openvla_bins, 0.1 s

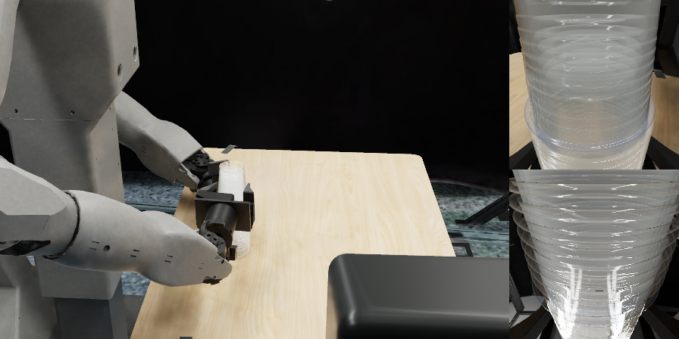R -44 37 1303, 17 -54 83, -99 -7 15, 61. L -44 114 1342, 34 48 -81, -94 16 -31, 69. Camera 760, 0 -89 -45

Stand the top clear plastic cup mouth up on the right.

128 124 126 128 128 128 173 128 128 128 128 128 128 169
